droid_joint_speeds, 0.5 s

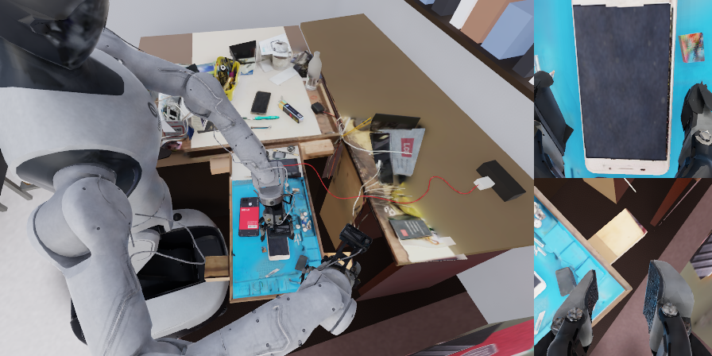R joints -54 -22 59 -88 -22 -25 46, 510 -375 189, 55 38 -74, 58 -82 0, 40. L joints 16 -103 28 -42 32 -29 -12, 387 -187 14, -1 -56 -83, -97 20 -11, 93. Camera 244 -528 927, 16 54 -83, 96 -28 0

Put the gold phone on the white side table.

[0.00, 0.00, 0.00, 0.00, 0.00, 0.00, 0.00, 0.67, 0.07, 0.00, -0.11, 0.05, 0.14, -0.05, -0.01, 0.21]
